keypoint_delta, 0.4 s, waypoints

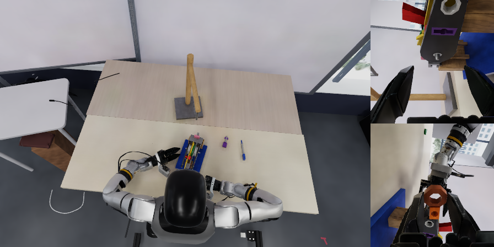R 47 955 251, -95 11 28, -15 -98 -10, 28. L -13 955 377, 92 2 38, 0 100 -4, 63. Camera 1041, 2 87 49, 100 -2 0

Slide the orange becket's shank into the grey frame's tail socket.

R482514513487466478497491473 L500500500501495500500504500
